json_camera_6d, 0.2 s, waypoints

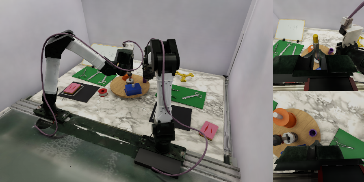R 70 -80 1114, -6 16 99, 100 -4 7, 0. L -41 -164 1054, 20 -49 85, 98 14 -14, 16. Camera 673, 0 -80 -59
{"right": {"position": [0.070, -0.080, 1.114], "rotation": [-0.054, -0.987, 0.153, 0.997, -0.044, 0.071], "gripper": 0.000}, "left": {"position": [-0.041, -0.164, 1.054], "rotation": [0.052, -0.861, -0.505, 0.979, 0.144, -0.144], "gripper": 0.016}}

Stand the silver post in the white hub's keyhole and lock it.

{"right": {"position": [0.070, -0.080, 1.114], "rotation": [-0.054, -0.987, 0.153, 0.997, -0.044, 0.071], "gripper": 0.000}, "left": {"position": [-0.044, -0.169, 1.050], "rotation": [0.019, -0.859, -0.511, 0.981, 0.114, -0.155], "gripper": 0.000}}
